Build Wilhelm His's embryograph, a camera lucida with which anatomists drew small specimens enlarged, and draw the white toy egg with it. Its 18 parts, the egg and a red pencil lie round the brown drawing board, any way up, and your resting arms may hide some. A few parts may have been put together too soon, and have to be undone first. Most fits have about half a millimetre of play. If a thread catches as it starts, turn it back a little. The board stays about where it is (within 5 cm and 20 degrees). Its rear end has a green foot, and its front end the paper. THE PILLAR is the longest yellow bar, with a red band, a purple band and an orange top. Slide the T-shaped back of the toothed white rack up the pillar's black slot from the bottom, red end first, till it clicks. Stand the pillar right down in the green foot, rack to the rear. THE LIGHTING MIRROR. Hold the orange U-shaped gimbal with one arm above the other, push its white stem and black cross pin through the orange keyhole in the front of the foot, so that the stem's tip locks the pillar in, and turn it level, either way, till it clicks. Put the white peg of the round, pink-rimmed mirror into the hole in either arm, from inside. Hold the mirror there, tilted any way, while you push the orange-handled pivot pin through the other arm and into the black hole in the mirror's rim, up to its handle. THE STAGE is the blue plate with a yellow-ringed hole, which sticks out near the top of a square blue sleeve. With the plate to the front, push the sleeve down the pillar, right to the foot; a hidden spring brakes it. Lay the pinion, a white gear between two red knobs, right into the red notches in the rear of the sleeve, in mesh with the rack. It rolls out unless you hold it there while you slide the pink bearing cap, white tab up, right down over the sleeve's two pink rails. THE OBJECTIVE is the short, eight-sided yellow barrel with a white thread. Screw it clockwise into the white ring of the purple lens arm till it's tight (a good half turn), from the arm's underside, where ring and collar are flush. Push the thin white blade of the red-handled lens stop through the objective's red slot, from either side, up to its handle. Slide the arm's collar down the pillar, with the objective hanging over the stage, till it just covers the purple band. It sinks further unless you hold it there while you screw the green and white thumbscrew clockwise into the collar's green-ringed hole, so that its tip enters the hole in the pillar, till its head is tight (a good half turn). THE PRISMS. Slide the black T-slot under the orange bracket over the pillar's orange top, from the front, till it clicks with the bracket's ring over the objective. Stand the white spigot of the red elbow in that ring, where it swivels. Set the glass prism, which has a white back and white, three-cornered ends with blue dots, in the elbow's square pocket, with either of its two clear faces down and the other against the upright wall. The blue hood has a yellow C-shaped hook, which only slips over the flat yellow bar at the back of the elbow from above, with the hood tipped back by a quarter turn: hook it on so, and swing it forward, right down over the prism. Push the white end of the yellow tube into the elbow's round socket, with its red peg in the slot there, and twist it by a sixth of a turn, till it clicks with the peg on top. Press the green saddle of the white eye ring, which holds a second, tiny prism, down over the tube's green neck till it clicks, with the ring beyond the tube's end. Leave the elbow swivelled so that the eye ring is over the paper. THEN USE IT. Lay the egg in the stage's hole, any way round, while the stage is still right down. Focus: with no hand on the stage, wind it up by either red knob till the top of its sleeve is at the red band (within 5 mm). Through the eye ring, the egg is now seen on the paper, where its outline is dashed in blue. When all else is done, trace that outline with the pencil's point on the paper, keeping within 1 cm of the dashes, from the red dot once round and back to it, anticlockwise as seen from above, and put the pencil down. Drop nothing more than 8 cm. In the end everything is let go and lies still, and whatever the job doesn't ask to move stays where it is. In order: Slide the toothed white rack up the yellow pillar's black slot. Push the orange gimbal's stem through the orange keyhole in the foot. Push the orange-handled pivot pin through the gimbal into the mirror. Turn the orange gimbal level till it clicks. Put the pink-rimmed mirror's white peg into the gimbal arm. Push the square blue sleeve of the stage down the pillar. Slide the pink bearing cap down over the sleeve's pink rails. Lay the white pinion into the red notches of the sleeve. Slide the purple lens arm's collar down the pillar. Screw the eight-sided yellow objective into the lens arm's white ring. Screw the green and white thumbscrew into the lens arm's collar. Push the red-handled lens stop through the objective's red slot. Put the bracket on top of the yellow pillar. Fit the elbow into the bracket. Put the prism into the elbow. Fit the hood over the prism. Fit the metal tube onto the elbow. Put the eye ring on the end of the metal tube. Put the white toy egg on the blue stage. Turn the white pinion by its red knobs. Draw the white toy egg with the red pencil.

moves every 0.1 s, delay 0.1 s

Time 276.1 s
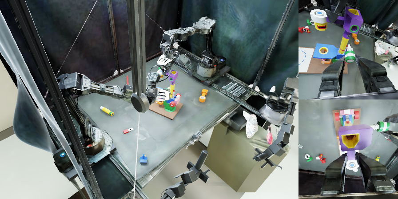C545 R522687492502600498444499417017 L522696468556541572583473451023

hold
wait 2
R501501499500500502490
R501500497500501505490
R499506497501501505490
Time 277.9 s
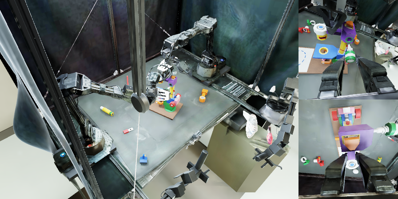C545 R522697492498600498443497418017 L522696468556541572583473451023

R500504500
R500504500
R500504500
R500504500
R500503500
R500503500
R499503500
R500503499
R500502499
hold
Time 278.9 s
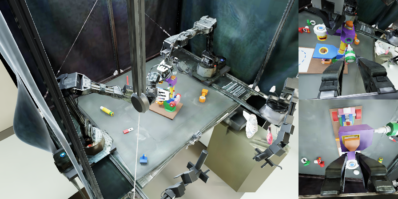C545 R522698492499600498442498419017 L522696468556541572583473451023

hold
hold
hold
hold
hold
R500500500
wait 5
L500500503
R500501500 L501501505500501499490
L501500507500502499490
L501499507
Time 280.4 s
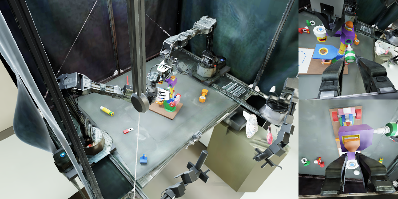C545 R522698492500600498442498419017 L522696469557540572582473450023

L501499506501501500490
L502500505
L503499504
L502498505
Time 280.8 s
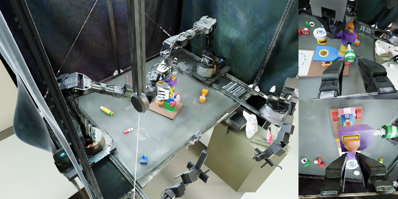C545 R522698492500600498442498419017 L523697470557540571582474449023

L503497505
L503497505
L503497505
L503497505
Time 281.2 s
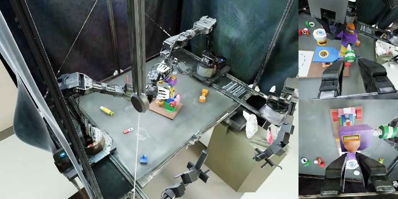C545 R522699492500600498442498419017 L523697472557540571582474449023

L503496505
L502496505
L501496504
L501496503
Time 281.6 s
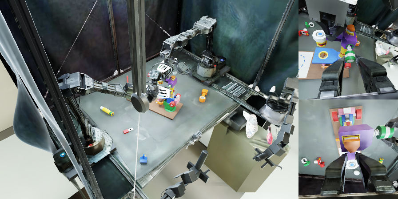C545 R522699492500600498442498419017 L524697473558540571582474449023

L501497502
L500497502
L501497502
L500497502
L501499501
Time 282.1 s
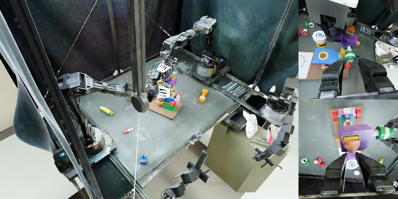C545 R522699492500600498442498419017 L524696473558540571582473449023

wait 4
L502501501500500500509
L504502501
L504500502
L502500503
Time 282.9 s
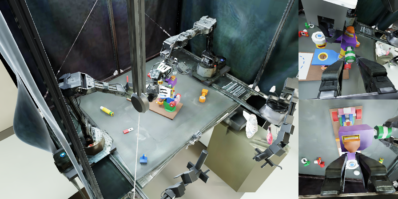C545 R522699492500600498442498419017 L525696474558540571582474449023

L501500502502499499500
L501499501503498498500
L501499500506498497500
L499498501509497496500
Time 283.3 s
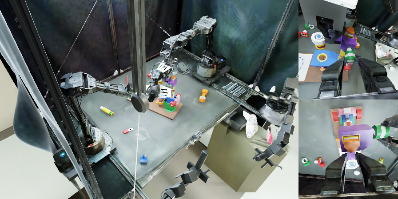C545 R522699492500600498442499419017 L526696475557537573582473450024

L499498499510498496500
L498499498510498496500
L498500498510498496500
L498500498510498496500
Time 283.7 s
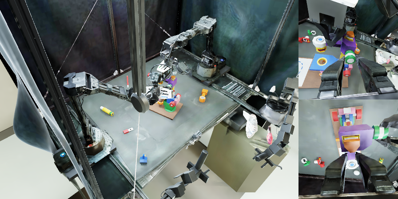C545 R522699492500600498442498418017 L526695475557526578582472450024

L498500498510498496500
L498500498510498496500
L498499498510498496500
L498499498510498496500
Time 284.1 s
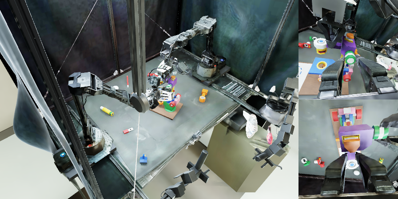C545 R522699492500600498442498419017 L526695476555514582582472450024

L497499498510498496500
L497500498510497496500
L498502497509498496500
L499504497508499497500
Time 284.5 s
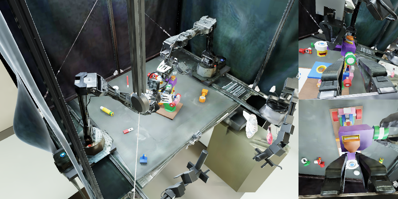C545 R522699492500600498442498419017 L526695476553502585582473450024

L499504496505500499500
L498504496
L498503496
L498503496
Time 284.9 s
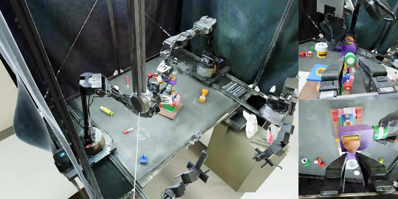C545 R522699492500600498442498419017 L526695476552496586582473449024

L498503496
L498503496
L498503497
L498503498
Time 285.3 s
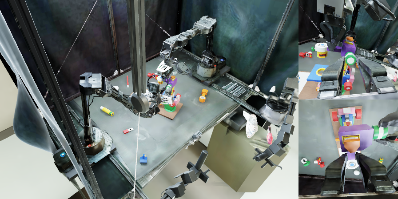C545 R522699492499600498442498419017 L526695476552495585582474449024

L499502498
L499502499
hold
hold
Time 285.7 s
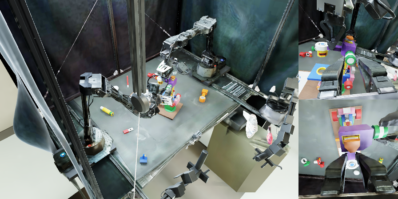C545 R522699492499600498442498419017 L526695475552496585582474449024

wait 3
L499500503499500500490
L499499505
L500498507499500501477
L500497507500500501477
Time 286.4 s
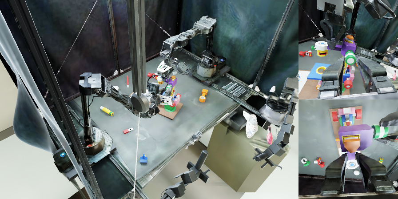C545 R522699492500600498442498419017 L526696475553497585582474448023

L500497506500500500478
L499498506
L499497505
L499498505
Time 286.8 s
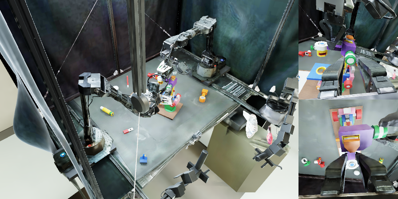C545 R522699492500600498442498419017 L526696476553497584581474448023

L499497505
L499497504
L499498504
L499498504
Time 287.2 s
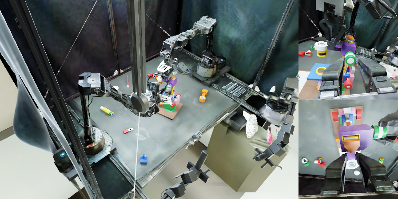C545 R522699492500600498442499419017 L526696476554498584581474448023

L499497503
L500498502
L500498501
L500498501
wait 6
L500500502504500507490
L499500502508500515490
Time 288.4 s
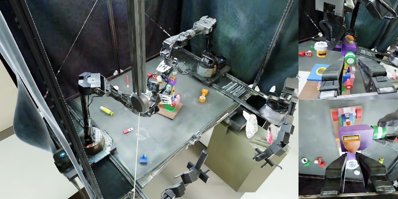C545 R522699492500600498441498419017 L526695476553498585582475448023

L500500502511500519490
L500500501511500519490
L500500501511500519490
L501500501511500519490
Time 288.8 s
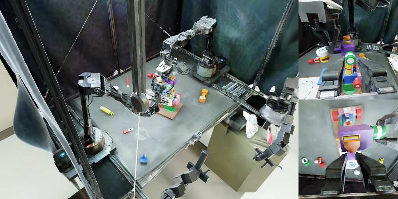C545 R522699493500600498441499419017 L526695477554498584584502446023

L500500501511500519490
L500500501511500519490
L500500501511500518490
L500500501511500518490
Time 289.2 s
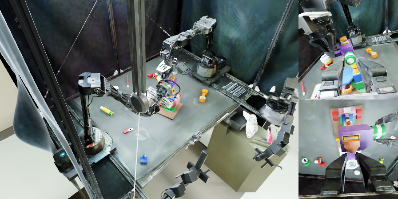C545 R522699493500600498441499419017 L526695477555499584580530448023

L501500501512500519490
L501500500512500519490
L501501500511499518490
L500500501511499518490
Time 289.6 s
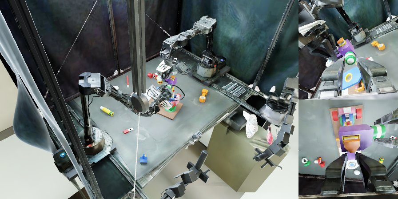C545 R522699493500600498441498419017 L526695477555499583569557455023

L501500500511500518490
L501500500511500518490
L501500501511500518490
L500500501511499518490
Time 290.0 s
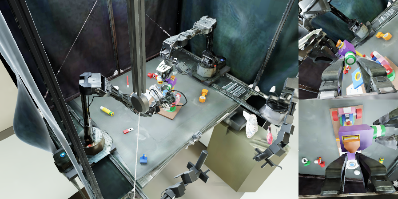C545 R522699493500600498441498419017 L526695477555500583552578465023

L500501501511499518490
L500500501511499518490
L501500501511500518490
L500500501511500518490
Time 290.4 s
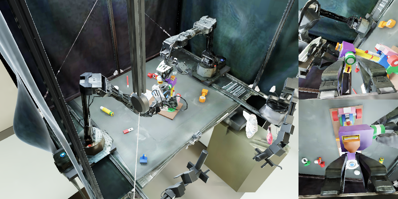C545 R522699492500600498441498419017 L527695477555501583531593479023

L500500501511499518490
L500500501511499518490
L500500501511499518490
L500501501511500517490
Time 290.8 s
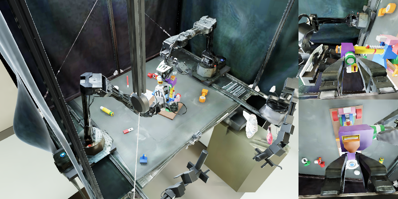C545 R522699492500600498442498419017 L527695477555501583507600494023

L500500500511500517490
L500500501511499518490
L500501501511499518490
L500500501511499517490
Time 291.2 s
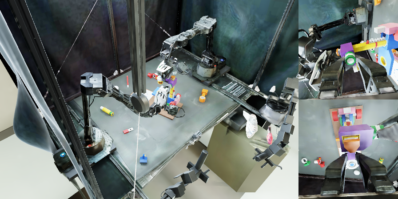C545 R522699492500600498442498419017 L527695477555502584483598509023

L500499500511500517490
L500500500511500518490
L500500501511499518490
L500500500511499518490
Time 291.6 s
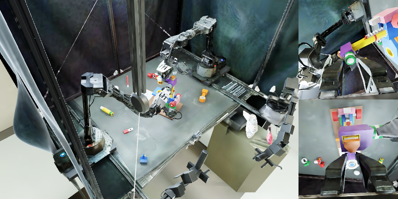C545 R522699492500600498442498419017 L527695477554502584460588524023

L500501501511499518490
L500500501511500517490
L500500501511500517490
L500501500511500518490
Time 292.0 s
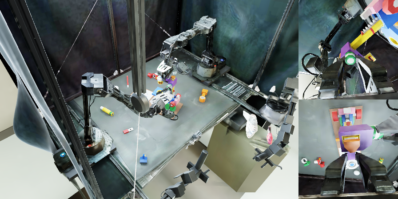C545 R522699492500600498442498419017 L527695477554503584440572536023

L499500501512499519490
L499501501512499519490
L499500501511500518490
L498501502511500518490
